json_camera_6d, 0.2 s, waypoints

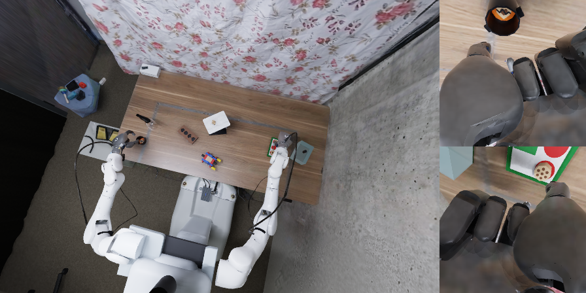R 391 -46 1257, 4 15 99, -66 74 -9, 38, tips -29 -146 235, -26 -192 234, 0 -139 141, 17 -145 132, 34 -150 121. L -550 -56 1226, 28 0 96, -64 -75 19, 36, tips -43 146 235, -42 192 234, -8 139 139, 10 147 132, 30 150 125. Camera 1305, 0 -20 -98
{"right": {"position": [0.391, -0.046, 1.257], "rotation": [0.749, 0.650, -0.131, -0.662, 0.745, -0.088], "gripper": 0.038, "thumb": [-0.029, -0.146, 0.235], "index": [-0.026, -0.192, 0.234], "middle": [0.000, -0.139, 0.141], "ring": [0.017, -0.145, 0.132], "little": [0.034, -0.150, 0.121]}, "left": {"position": [-0.550, -0.056, 1.226], "rotation": [-0.717, 0.663, 0.215, -0.636, -0.749, 0.187], "gripper": 0.036, "thumb": [-0.043, 0.146, 0.235], "index": [-0.042, 0.192, 0.234], "middle": [-0.008, 0.139, 0.139], "ring": [0.010, 0.147, 0.132], "little": [0.030, 0.150, 0.125]}}

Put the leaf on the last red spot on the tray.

{"right": {"position": [0.393, -0.046, 1.257], "rotation": [0.749, 0.649, -0.135, -0.661, 0.746, -0.083], "gripper": 0.040, "thumb": [-0.029, -0.146, 0.235], "index": [-0.026, -0.192, 0.234], "middle": [0.000, -0.139, 0.141], "ring": [0.017, -0.145, 0.132], "little": [0.034, -0.150, 0.121]}, "left": {"position": [-0.550, -0.057, 1.226], "rotation": [-0.717, 0.663, 0.215, -0.636, -0.749, 0.188], "gripper": 0.039, "thumb": [-0.042, 0.147, 0.235], "index": [-0.042, 0.190, 0.234], "middle": [-0.008, 0.139, 0.139], "ring": [0.010, 0.147, 0.132], "little": [0.030, 0.150, 0.125]}}
